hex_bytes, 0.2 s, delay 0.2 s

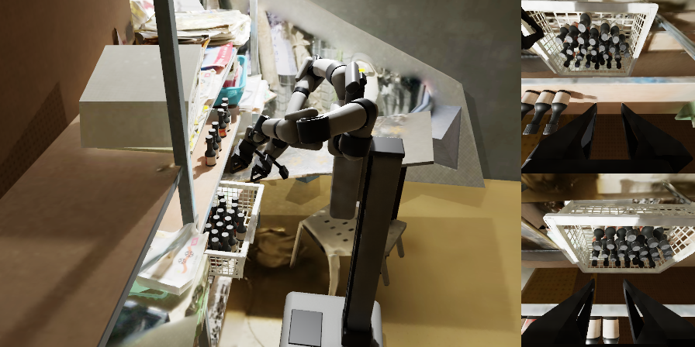R -27 1127 1627, -51 85 8, -15 0 -99, 44. L -97 981 1470, -50 86 7, -14 0 -99, 38. Camera 1082, 0 56 83, 100 0 0

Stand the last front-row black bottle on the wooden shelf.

8A99139B47F880A7F47FA85D91C80280080080090A
